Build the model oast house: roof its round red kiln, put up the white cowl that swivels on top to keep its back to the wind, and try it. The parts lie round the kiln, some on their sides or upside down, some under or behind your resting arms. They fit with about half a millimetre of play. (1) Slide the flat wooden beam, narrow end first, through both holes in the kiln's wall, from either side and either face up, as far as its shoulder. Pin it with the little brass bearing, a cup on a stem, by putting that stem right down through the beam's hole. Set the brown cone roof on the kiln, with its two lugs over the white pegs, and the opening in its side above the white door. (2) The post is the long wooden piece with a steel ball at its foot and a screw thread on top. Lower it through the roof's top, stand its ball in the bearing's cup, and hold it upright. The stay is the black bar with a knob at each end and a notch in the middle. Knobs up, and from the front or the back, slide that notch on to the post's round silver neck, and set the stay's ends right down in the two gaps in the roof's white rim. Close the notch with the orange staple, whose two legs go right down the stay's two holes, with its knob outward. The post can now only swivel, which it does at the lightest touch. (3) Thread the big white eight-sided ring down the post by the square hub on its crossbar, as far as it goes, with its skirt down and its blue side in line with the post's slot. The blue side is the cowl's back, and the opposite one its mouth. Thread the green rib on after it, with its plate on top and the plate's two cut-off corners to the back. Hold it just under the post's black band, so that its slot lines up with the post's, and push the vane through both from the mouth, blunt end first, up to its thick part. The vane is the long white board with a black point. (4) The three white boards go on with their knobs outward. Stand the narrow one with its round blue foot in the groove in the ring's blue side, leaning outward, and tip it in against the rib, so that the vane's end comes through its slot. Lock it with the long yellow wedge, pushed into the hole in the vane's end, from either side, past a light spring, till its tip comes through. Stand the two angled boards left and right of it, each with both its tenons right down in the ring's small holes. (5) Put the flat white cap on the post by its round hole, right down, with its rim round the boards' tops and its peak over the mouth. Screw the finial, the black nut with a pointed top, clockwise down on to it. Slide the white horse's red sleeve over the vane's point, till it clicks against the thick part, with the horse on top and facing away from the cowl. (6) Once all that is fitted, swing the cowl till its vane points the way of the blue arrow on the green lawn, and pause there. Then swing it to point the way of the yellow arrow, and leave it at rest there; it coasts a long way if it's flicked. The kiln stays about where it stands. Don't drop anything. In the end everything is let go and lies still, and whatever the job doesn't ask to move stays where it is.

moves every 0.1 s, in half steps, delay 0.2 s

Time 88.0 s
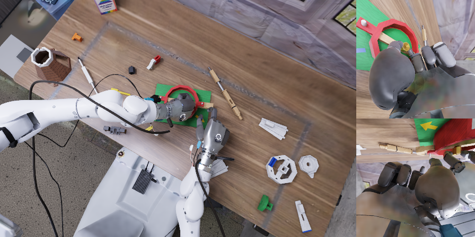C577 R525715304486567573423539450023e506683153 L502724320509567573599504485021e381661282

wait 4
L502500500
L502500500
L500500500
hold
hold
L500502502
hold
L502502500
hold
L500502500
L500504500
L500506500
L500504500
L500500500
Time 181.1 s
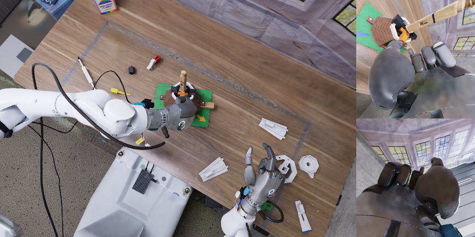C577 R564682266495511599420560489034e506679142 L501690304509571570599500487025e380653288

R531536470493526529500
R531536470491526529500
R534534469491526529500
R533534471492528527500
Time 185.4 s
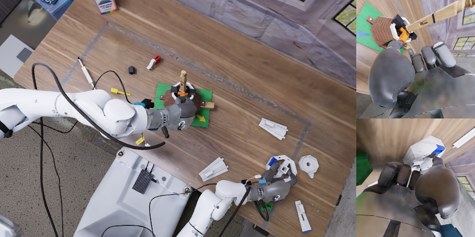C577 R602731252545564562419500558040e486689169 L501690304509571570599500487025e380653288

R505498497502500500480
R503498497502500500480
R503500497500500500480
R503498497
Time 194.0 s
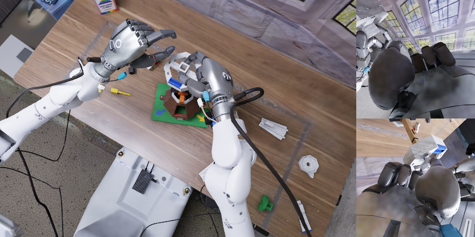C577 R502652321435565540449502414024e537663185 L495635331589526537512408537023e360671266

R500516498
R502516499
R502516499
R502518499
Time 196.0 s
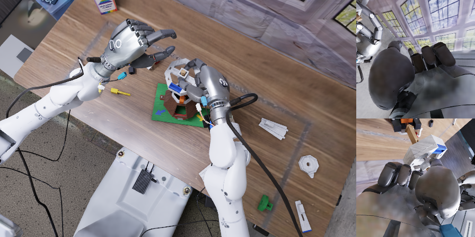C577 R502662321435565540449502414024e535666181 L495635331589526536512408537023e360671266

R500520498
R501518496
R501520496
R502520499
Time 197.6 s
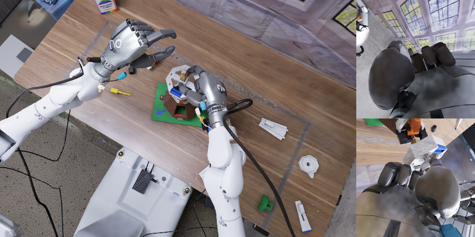C577 R503673321435565540449502414024e533669178 L495635331589526536512408537023e360671266

R499518498
R499518498
R499518498
R499516498
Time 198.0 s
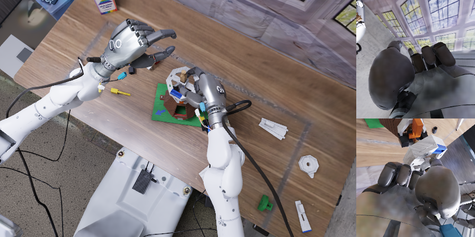C577 R503676321435565540449502414024e533669177 L495635331589526536512408537023e360671266

R500516498
R500518498
R499518498
R499518498
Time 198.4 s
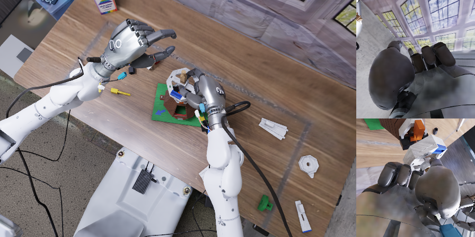C577 R503678321435565540449502414024e532670176 L495635331589526536512408537023e360671266

R499518498
R499518498
R499518498
R498518500
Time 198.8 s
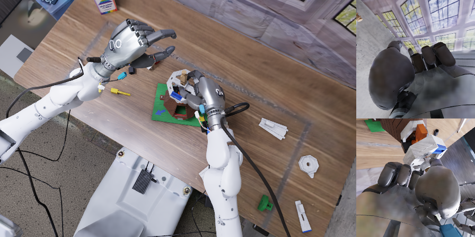C577 R503681321435565540449502414024e532670176 L495635331589526536512408537023e360671266

R499516498
R499516498
R499518498
R500518498
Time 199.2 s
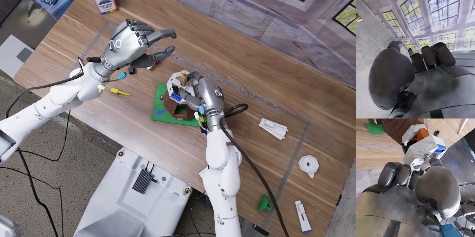C577 R503683321435565540449502414024e531671176 L495635331589526536512408537023e360671266

R499518498
R499518498
R499518498
R499514498
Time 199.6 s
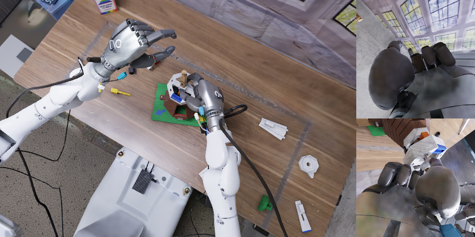C577 R503686321435565540449502414024e531671175 L495635331589526536512408537023e360671266

R498512500
R498510500
R499508498
R499506498
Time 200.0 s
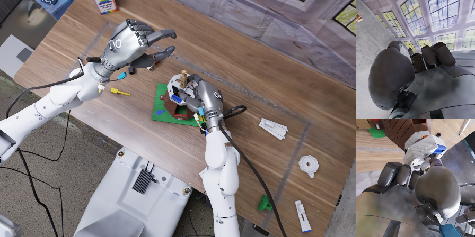C577 R503688321435565539449502414024e530671175 L495635331589526536512408537023e360671266

R499508498
R499506498
R499506498
R499506498
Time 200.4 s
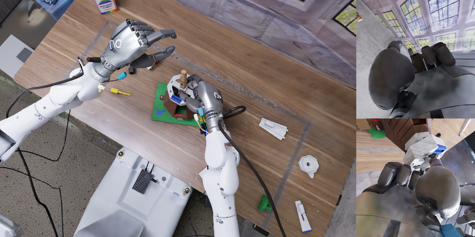C577 R503689321435565540449502414024e530671175 L495635331589526536512408537023e360671266

R499506498
R499506498
R500506498
R500500500
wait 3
R500500500500500500518
R500500500500500500518
R500500500500500500515
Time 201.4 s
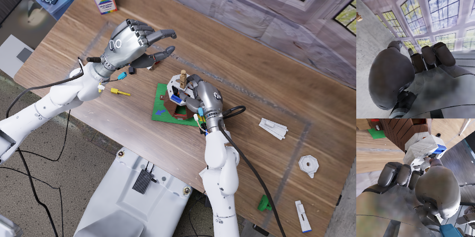C577 R503689321435565540449502414024e530671175 L495635331589526536512408537023e360671266

hold
hold
hold
hold
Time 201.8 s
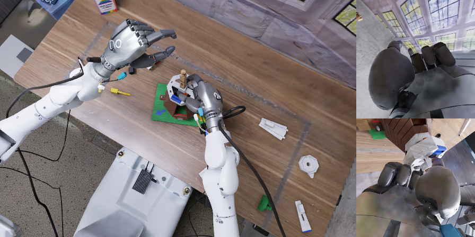C577 R503689321435565539449501414036e530671175 L495635331589526536512408537023e359670266

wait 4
R512488493 L472488504
R522478487 L447476508
R523478489 L448478513
R528468486497500493500 L448478511
R532458479494498488500 L439476508
R530456486496500489500 L448478511
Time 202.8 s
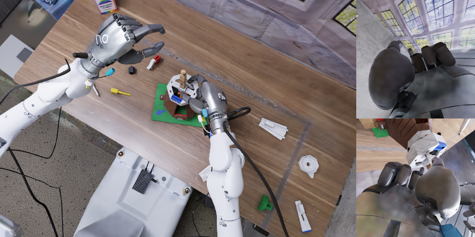C577 R506686318435566538450500414036e533669173 L486631332590526536512408538023e353667265

R522458495494500482500 L446478510
R512464494487498476500 L439474508
R506462499492498480500 L448478511
R501460502490498479500 L476490507
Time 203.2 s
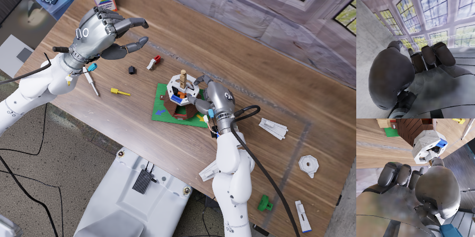C577 R512679315444576533450500414036e538664175 L475626334590526536512408538023e346664263

R502464499484498474500 L494498501
R499448504485496468496
R497446505485496468500
R490450506486498472500
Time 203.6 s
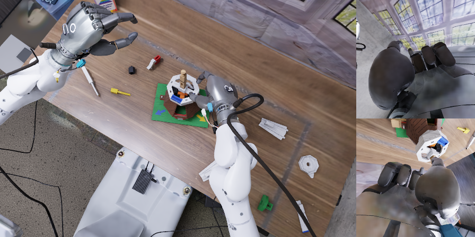C577 R513672315460589523451500413035e544655184 L472625335589526536512408537023e343662262

R490456508489498475500
R488466507490496479500
R488474506491496484500
R492478506494498488500
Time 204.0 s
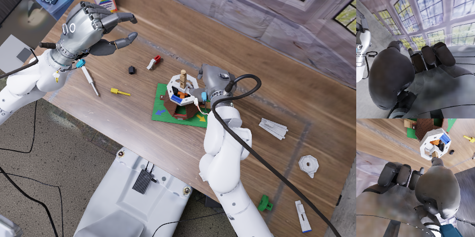C577 R512666316473595515451500413035e547647193 L472625335589526536512408537023e343662262

R494480507494500488500
R492482506494500488500
R490482506494498488500
R495486505496498491500
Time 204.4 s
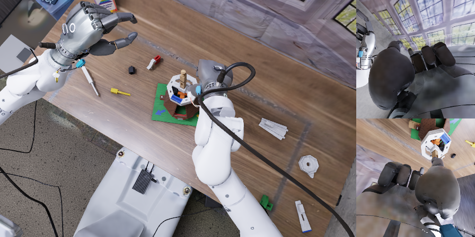C577 R511663317482598510452500412035e547641200 L472625335589526536512408537023e343662262

R497490503
R500496502e505484505
Re506486501
R502496499
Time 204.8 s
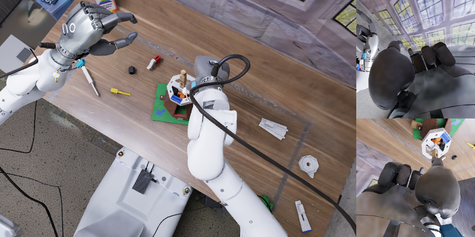C577 R510661317485598508453500412035e547638203 L472625335589526536512408537023e343662262

R500496498
hold
hold
hold
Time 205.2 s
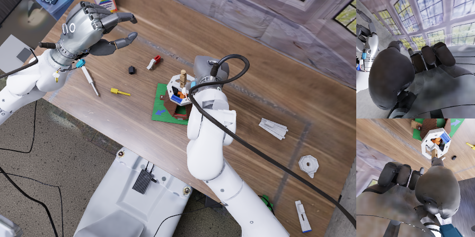C577 R510661317485599508453500412035e548637203 L472625335589526536512408537023e343662262

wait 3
R488512507
R476522513
R477522509
R482520506
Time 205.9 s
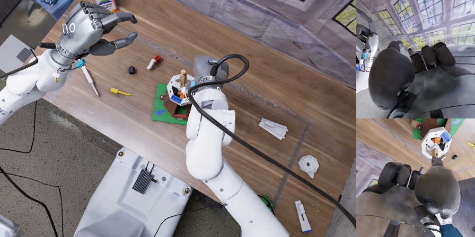C577 R508662318486599509452501412035e547637204 L472625335589526536512408537023e343662262

R486518509498502500500
R482520508e494496515
R484516507e497494512
R495506505
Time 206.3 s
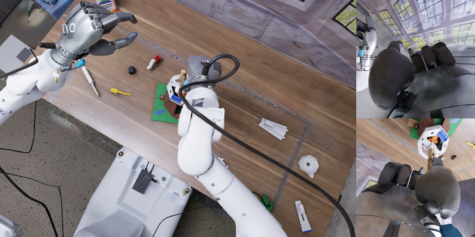C577 R505666320485599508452500412035e546638206 L472625335589526536512408537023e343662262

R495508505
R492510506
R493508504
R493508504
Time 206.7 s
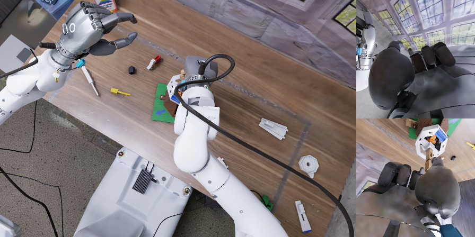C577 R503668321486599508452500412035e545638208 L472625335589526536512408537023e343662262

R490510506
R493510504
R496506501500500500467
R500504500500500500467
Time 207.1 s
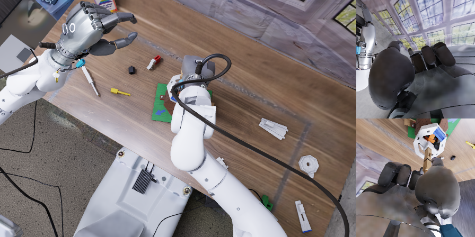C577 R502669321486599508452500412035e545638209 L472625335589526536512408537023e343662262

R498504500500500500489
R498504500500500500489
R498504500500500500489
hold
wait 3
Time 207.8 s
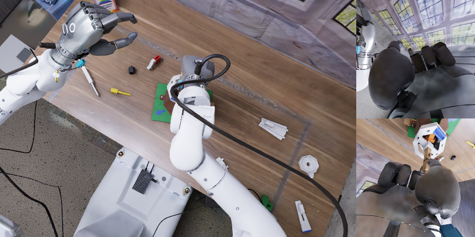C577 R502669322486599508452501412014e545638208 L472625335589526536512408537023e343662262

R500502500498486500490
R500502498498474500490
R507502497500470502490
R507502497500470502490
R507502497500470500490
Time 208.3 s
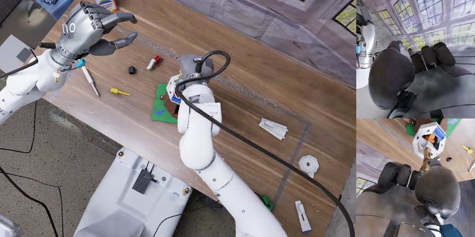C577 R501669322485599506466501406014e546638206 L472625335589526536512408537023e343662262

R507502497498470500490
R507502497498468500490
R506502499500468500490
R506502499500470500490
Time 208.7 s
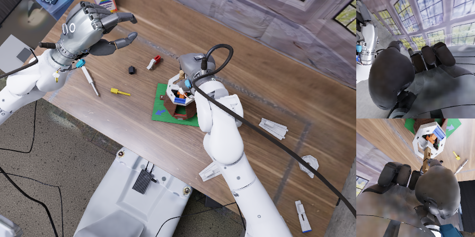C577 R501669321484599502489501401014e548636203 L472625335589526536512408537023e343662262

R506502499498470500490
R508502500498470500490
R508502500498468500490
R508502502498468500490
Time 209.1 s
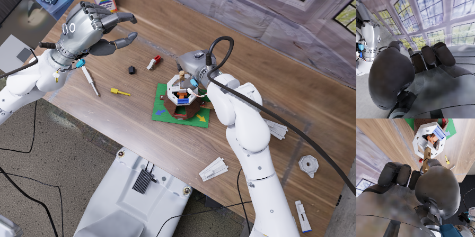C577 R501669321483599499512501401014e548633205 L472625335589526536512408537023e343662262

R508502502500470498490
R508502502500470498490
R508502502499470498490
R507502504498470500490
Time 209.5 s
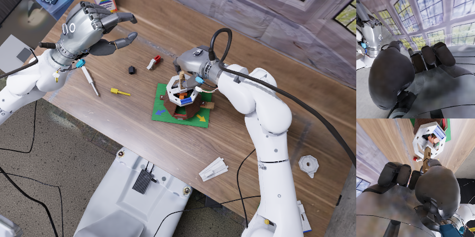C577 R501669320484599495535501406014e545629213 L472625335589526536512408537023e343662262

R507502504498470500490
R507502504499484498490
R507502504
R506502501
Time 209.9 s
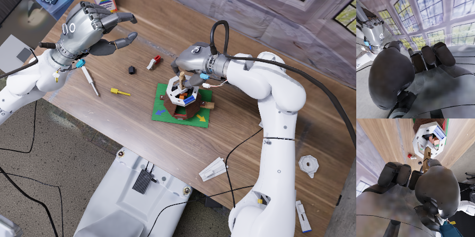C577 R501669320485599492552500414014e539625223 L472625335589526536512408537023e343662262

R506502499
R506502499
R504502499
R504502499
R504502499
R504502499
hold
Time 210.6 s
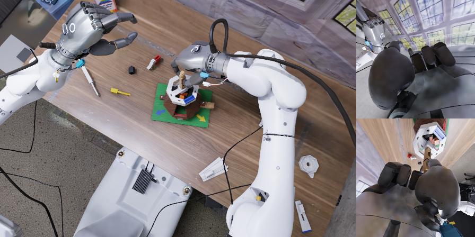C577 R502669321486599492552500414014e538624224 L472625335589526536512408537023e343662262

hold
R502502500500500500519
R500502500500500500519
R500502500500500500513
R493492503
R493492503
R496494501
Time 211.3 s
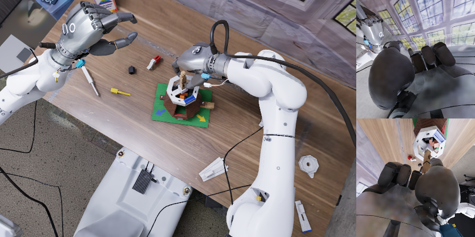C577 R503670320487599491551499414027e538624224 L472625335589526536512408537023e343662262

R498496501
hold
hold
hold
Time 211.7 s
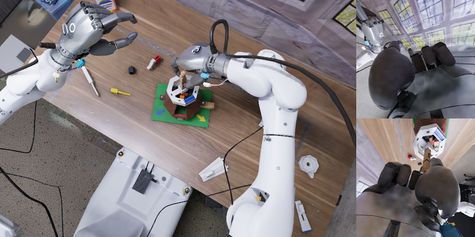C577 R502669320487599491552500414027e539624224 L472625335589526536512408537023e343662262

hold
R493482496
R485464492
R482452469
R485450449501502496500
R499480434502506492500
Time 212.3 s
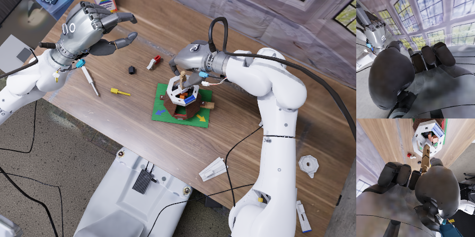C577 R500663318486599491551500414027e542624220 L472625335589526536512408537023e343662262

R508510428500508490500
R516528424500508490500
R517528426500508490500
R521528427500510490500
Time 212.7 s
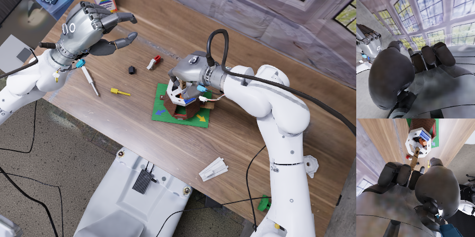C577 R501662305491599493546498411027e550625205 L472625335589526536512408537023e343662262

R523528429500510490500
R512518456499506494500
R514520458500506492505
R522524448500510490505
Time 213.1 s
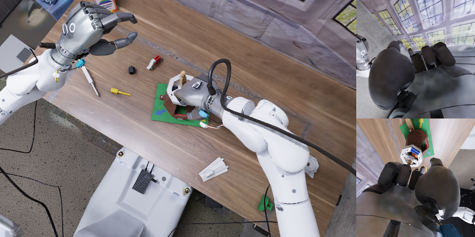C577 R505667293496600493540495408027e555626189 L472625335589526536512408537023e343662262

R530532433499512487500
R530534433499512487507
R529534435499512487506
R531534435499512487500
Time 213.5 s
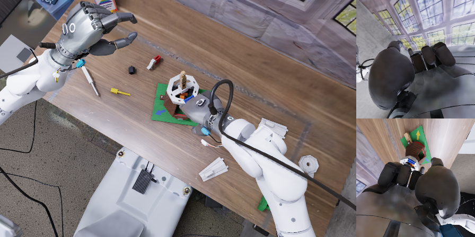C577 R511672281504600494531493405035e557623174 L472625335589526536512408537023e343662262

R533534436499512485507
R537536439499514485507
R535536438499514487500e480494428
R520524459498508491500e483514457
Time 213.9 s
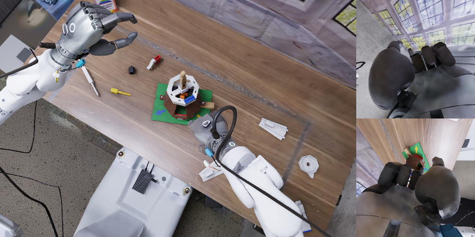C577 R518678272512599494522491403042e556619161 L472625335589526536512408537023e343662262

R524528456498510491507e478524452
R535536448499514487507
R543544440499516485500
R529532453498510489500e475536449
